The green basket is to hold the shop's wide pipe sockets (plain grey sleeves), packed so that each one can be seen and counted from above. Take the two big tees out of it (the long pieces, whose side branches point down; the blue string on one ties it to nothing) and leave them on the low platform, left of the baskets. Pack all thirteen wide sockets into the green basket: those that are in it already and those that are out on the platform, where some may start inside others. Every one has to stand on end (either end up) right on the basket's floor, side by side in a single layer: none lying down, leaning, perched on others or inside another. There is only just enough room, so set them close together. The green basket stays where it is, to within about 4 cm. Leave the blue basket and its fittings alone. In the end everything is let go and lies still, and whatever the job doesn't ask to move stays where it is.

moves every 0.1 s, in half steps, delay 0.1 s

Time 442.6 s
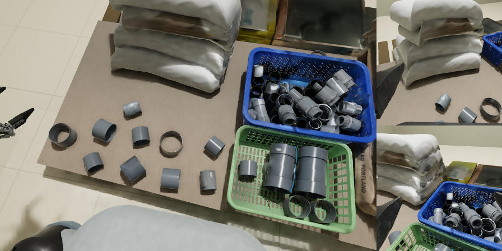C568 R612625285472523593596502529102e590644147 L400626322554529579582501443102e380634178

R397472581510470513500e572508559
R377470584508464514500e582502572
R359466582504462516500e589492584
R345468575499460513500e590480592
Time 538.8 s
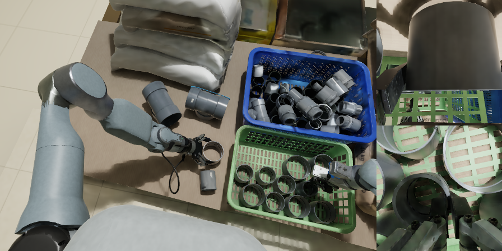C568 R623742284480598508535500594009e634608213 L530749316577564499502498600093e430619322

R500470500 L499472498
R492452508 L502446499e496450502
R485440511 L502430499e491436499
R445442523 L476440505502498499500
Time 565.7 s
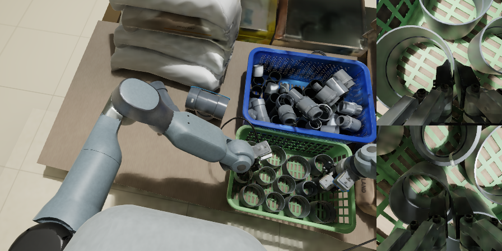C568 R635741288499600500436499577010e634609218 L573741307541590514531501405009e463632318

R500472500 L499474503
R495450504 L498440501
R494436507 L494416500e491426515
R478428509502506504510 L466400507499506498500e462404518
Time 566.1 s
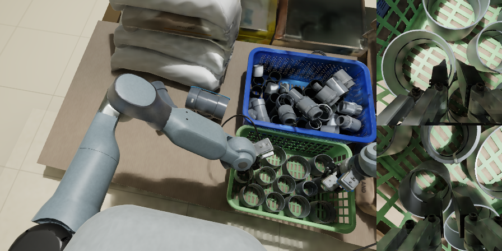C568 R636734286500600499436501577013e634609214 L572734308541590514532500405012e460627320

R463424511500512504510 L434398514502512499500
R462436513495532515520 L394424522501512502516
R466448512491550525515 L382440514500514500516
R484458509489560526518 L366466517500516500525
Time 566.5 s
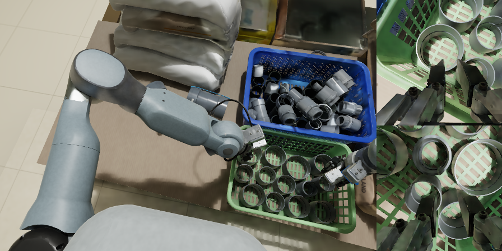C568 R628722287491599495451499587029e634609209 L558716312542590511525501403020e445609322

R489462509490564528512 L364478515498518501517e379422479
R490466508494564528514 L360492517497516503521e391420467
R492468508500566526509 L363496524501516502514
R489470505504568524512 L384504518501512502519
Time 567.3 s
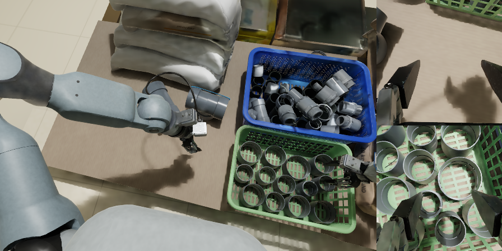C568 R621710288459589519543501590061e630617191 L512712319544590502502501400079e405589310

R478468509511568511511e453536398 L409506516498506501514
R475466508511566506516e450524406 L394506522500508500506
R478470500505564502511 L373506527500510500500
R476474499503556501513 L360508532499508503500
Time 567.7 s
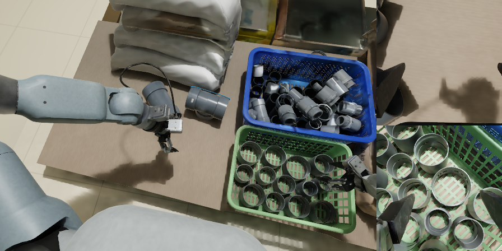C568 R618705289470585543582500557079e622624172 L491712322544590497493501400101e391587300

R476474505504546500508 L360508534501506502500
R480472508504540498511e499406481 L365508534e426522427
R485482495497538497508e511374500 L370508530498498501500e431532427
R485488491492538497511 L398506525
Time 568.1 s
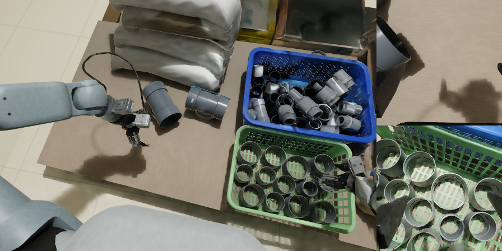C568 R615699291487584553597500524092e617619164 L464714327543590495487500401101e377589287

R484486494492542497507 L415506524
R481482497493544499500 L443506515
R476478499491546499500 L463506511
R477472501491546499500e522488538 L484502504
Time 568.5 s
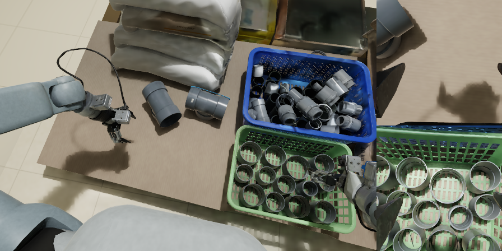C568 R613696290505587549599501490101e619605168 L449715330543590495488500401101e370592279

R474470504491542499500 L493502503
R474466504492542501500
R473462507493544503500
R466450512498526501500
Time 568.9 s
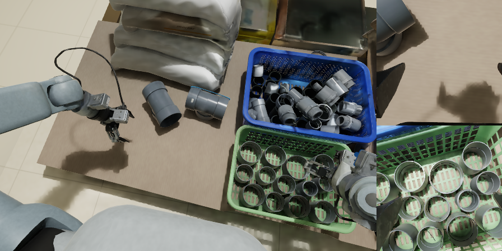C568 R608691289518591537590500457101e625605177 L448715331543590495489500401101e370592278

R460442512502508499500
R469458509
R478476509
R489490505
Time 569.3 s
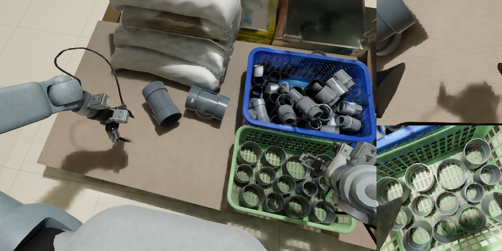C568 R602684290521591535586500450101e628609183 L448715331543590495489500401101e370592278

R497494503e502492504
R501496502e501490502
hold
hold
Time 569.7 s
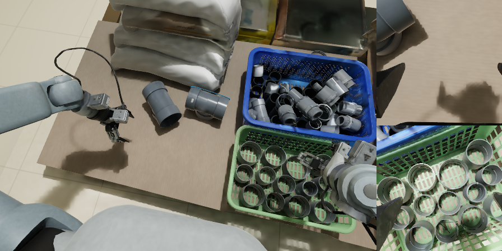C568 R601683291521591536587500450101e628608184 L448715331543590495489500401101e370592278

hold
hold
hold
hold
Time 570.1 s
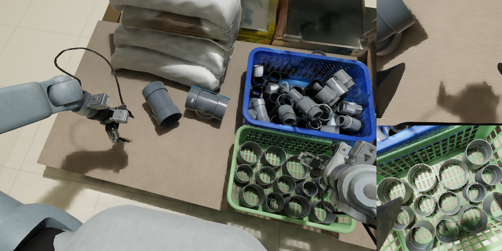C568 R601683291521591536586500450101e628608184 L448715331543590495489500401101e370592278

hold
hold
hold
hold
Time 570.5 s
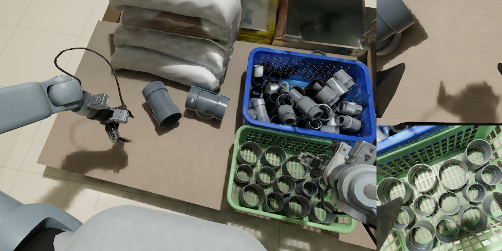C568 R601683291521591536586500450101e628608184 L448715331543590495489500401101e370592278

hold
hold
hold
hold
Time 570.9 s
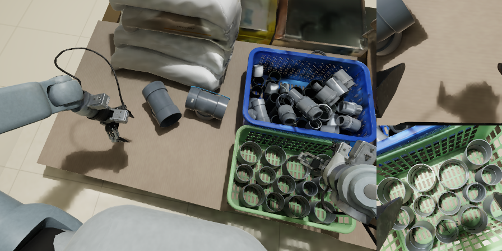C568 R601683291521591536586500450101e628608184 L448715331543590495489500401101e370592278

hold
hold
hold
hold
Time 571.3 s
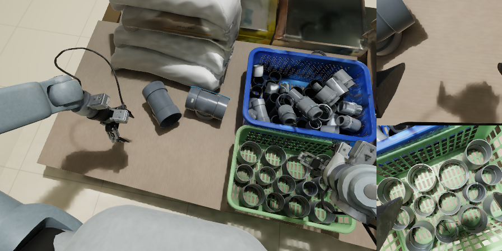C568 R601683291521591536586500450101e628608184 L448715331543590495489500401101e370592278

done
